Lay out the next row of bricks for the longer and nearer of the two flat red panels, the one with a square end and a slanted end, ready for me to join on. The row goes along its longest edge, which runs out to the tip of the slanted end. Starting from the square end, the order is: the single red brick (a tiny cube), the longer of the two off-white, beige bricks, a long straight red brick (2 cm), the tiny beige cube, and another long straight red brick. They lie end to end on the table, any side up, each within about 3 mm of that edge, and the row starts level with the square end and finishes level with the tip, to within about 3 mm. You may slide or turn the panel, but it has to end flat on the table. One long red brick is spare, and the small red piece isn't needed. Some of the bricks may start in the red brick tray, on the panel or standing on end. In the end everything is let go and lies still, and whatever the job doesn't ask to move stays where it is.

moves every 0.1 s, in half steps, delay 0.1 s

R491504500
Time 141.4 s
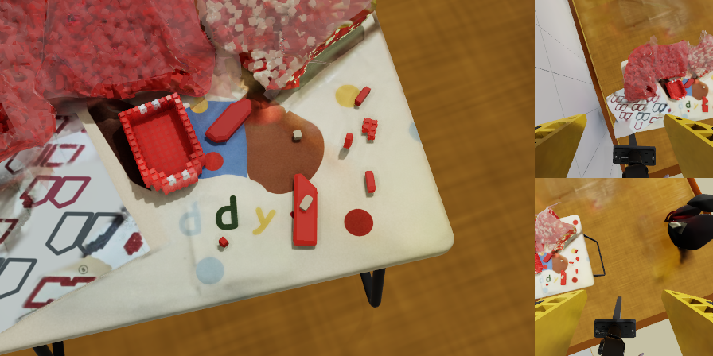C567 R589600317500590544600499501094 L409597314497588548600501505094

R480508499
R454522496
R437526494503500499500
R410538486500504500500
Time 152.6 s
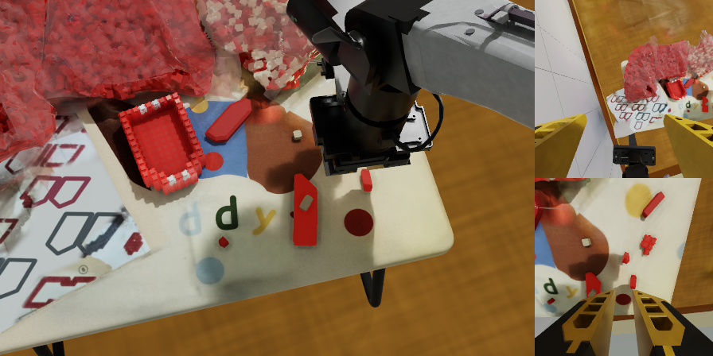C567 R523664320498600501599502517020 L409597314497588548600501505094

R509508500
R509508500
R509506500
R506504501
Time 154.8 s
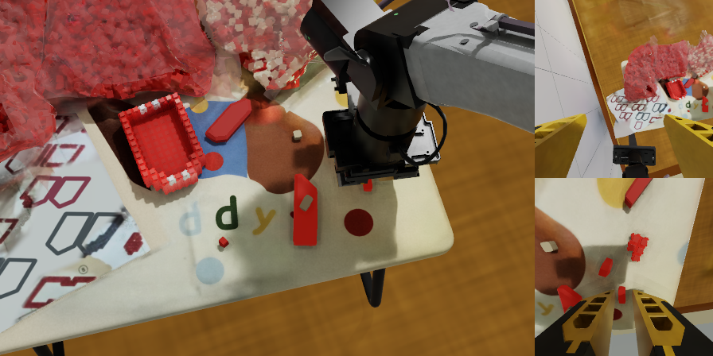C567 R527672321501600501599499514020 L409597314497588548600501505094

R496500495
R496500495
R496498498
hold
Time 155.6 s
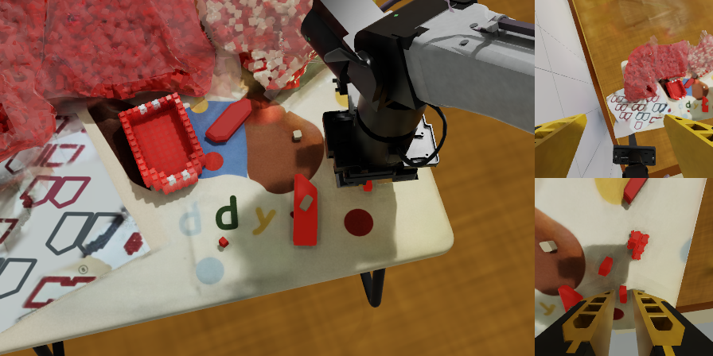C567 R527672320500600500599500512020 L409597314497588548600501505094

R499498502500498500486
hold
hold
hold
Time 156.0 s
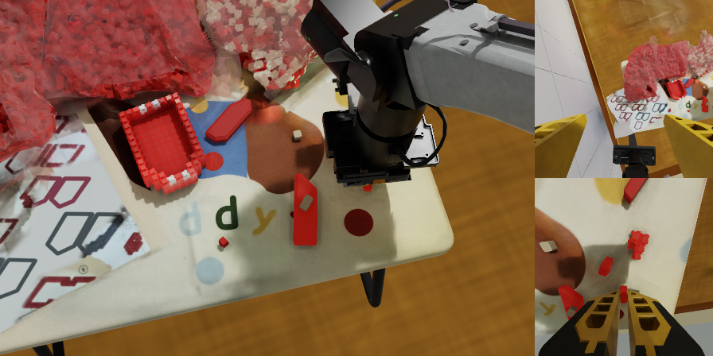C567 R527672320500600500599500512007 L409597314497588548600501505094

hold
R499498502500500500506
hold
R492480511505500503500
R486462522511500506500
R482444525512500507500
R482428526513500509500
R481424519513500509500
R476422515513500509500
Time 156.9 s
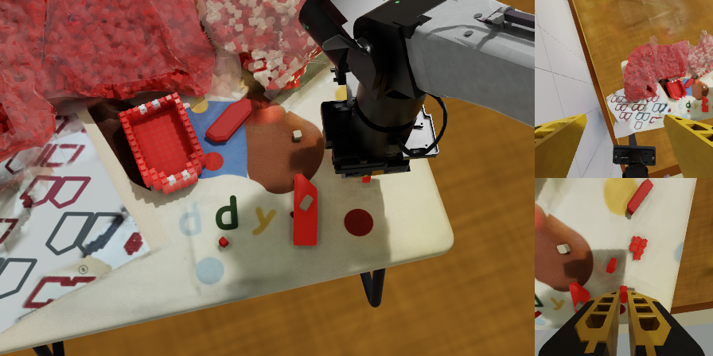C567 R526668321499600501599500512007 L409597314497588548600501505094

R463450505507502504500
R449478498500506500500
R419488491500512500500
R397496486498518499500
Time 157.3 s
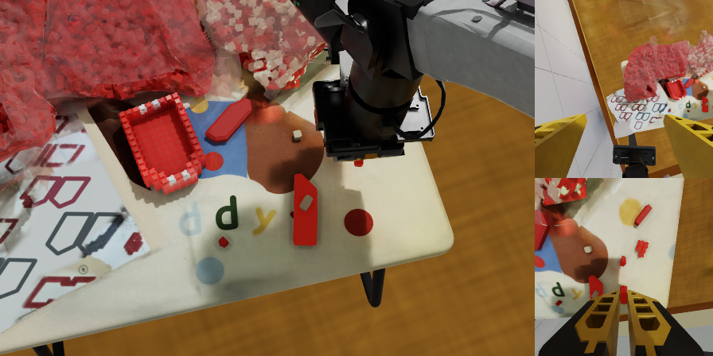C567 R522662322498600502599501511007 L409597314497588548600501505094

R393494484500522500500
R397490489501524503500
R425494492501522503500
R444504495502518501500
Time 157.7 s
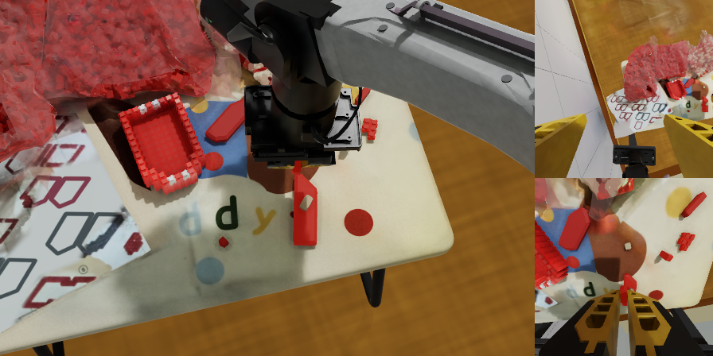C567 R506662320499600501600501504007 L409597314497588548600501505094

R472524490501512498500
R490540485497508496500
R499538486497504496500
R502536483497502494500
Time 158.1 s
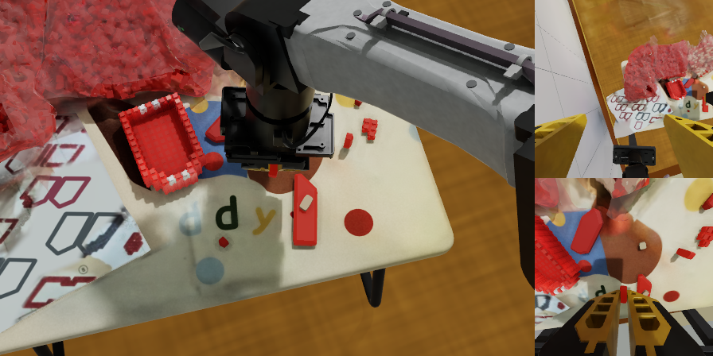C567 R502664320498600501600502498007 L409597314497588548600501505094

R501526485
R500520487
R498516487
R500516487
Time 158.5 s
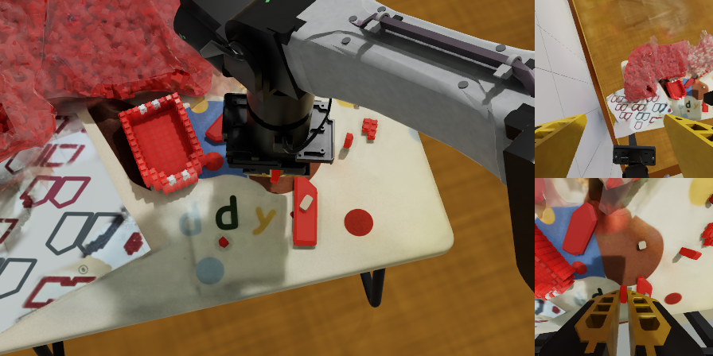C567 R502666319499600500600501498007 L409597314497588548600501505094

R499516486
R499514488
R501510494
R503504499
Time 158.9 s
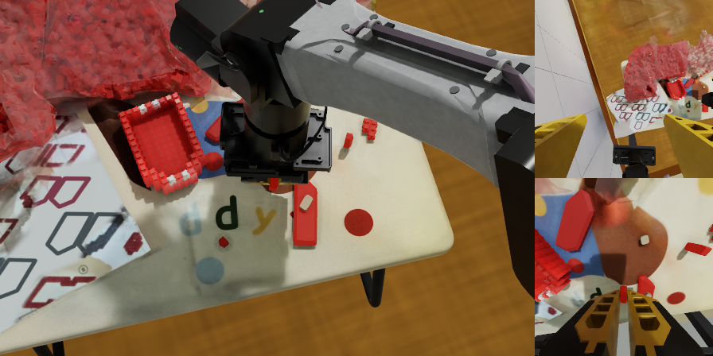C567 R502667317500600499600500498007 L409597314497588548600501505094

hold
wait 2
R499504502
R497508501
R498516499
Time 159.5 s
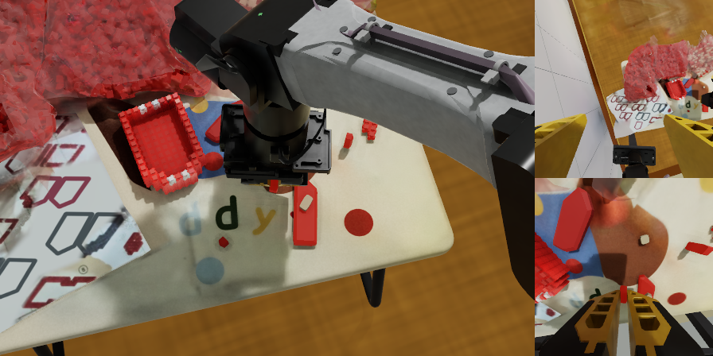C567 R502668318500600499600500497007 L409597314497588548600501505094

R497522496
R499520497
R501516498
R501508498
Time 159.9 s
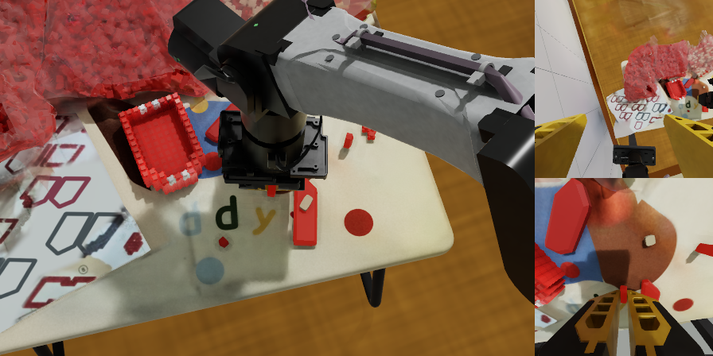C567 R502671317500600499600500497007 L409597314497588548600501505094

R501506498
hold
hold
hold
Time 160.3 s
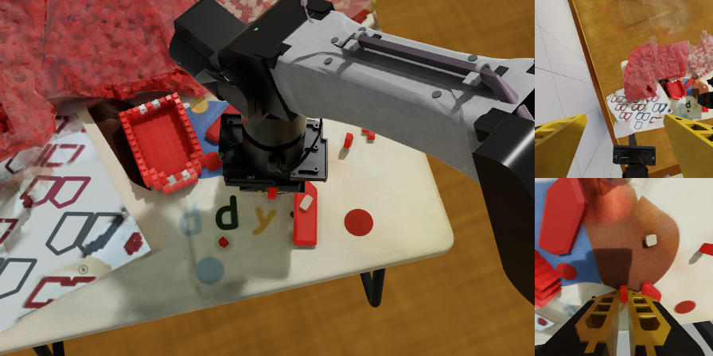C567 R502672317501600499600499497007 L409597314497588548600501505094

hold
R500500500500500500514
R500500500500500500514
R500500500500500500509
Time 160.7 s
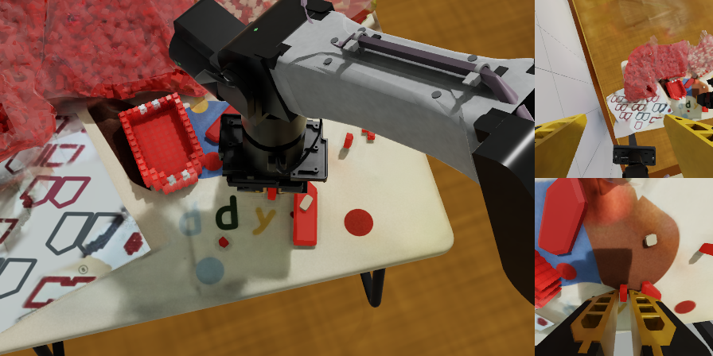C567 R502672317501600499600499497016 L409597314497588548600501505094

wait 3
R492480507504500505500
R485460515509500509500
R482442518511500510500
R481422519511500513500
R484410526511498513500
R488402532513498514500
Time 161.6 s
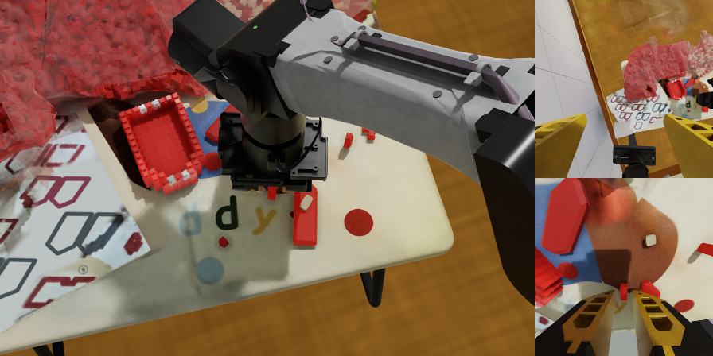C567 R502670317501600499600499497020 L409597314497588548600501505094

R500428547509490509500
R514458559504482505500
R525468577504472505500
R536476587504466502500
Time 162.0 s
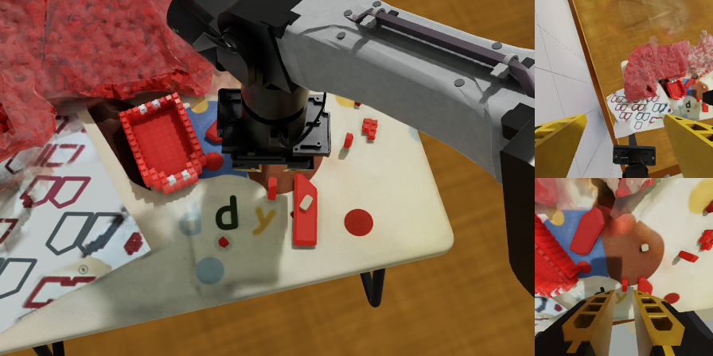C567 R502664322500600501600500502020 L409597314497588548600501505094

R525484577505468503500
R509486568510472507500
R508504536504478505500
R515522510498486499500
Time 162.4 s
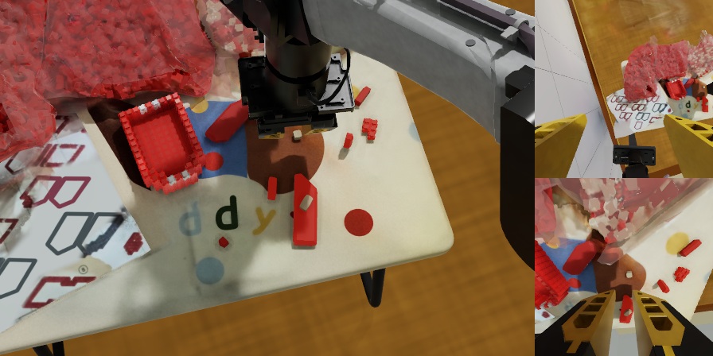C567 R507665330500600501599500514020 L409597314497588548600501505094

R513520505498492499500
R515518501496496498500
R512508507
R509502509
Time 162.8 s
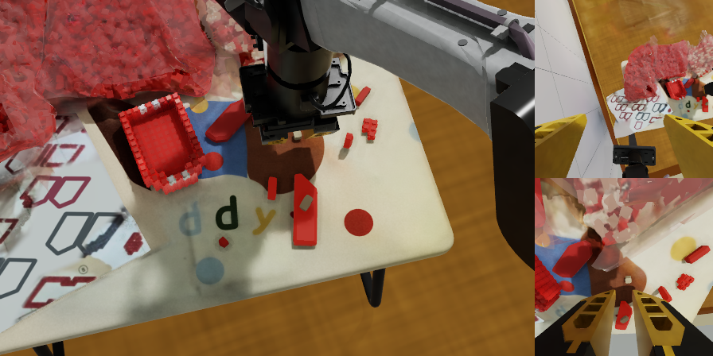C567 R507668330501600500598499518020 L409597314497588548600501505094

R509500509
R509500509
R509500509
R509500509
R507498508
R504498505
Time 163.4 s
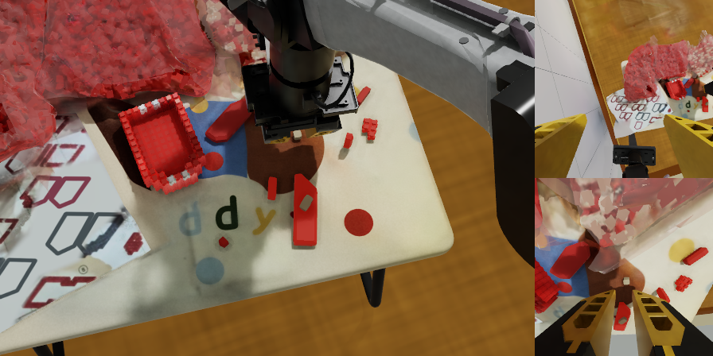C567 R508668331501600500598499518020 L409597314497588548600501505094

hold
hold
hold
R499502502499494502500
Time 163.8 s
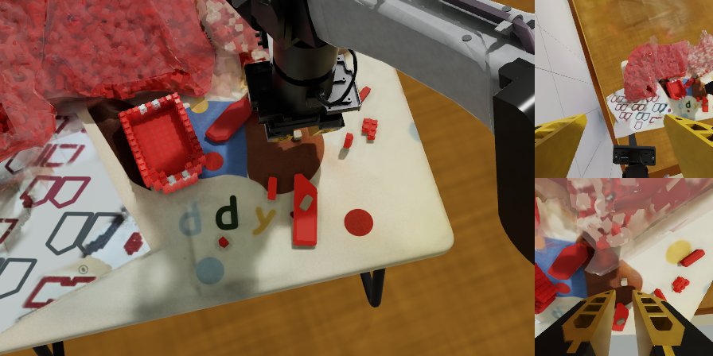C567 R509668331501600500598499519020 L409597314497588548600501505094

R501508503499488502500
R500516504499484502500
R501524503497480501500
R504524497496484498500
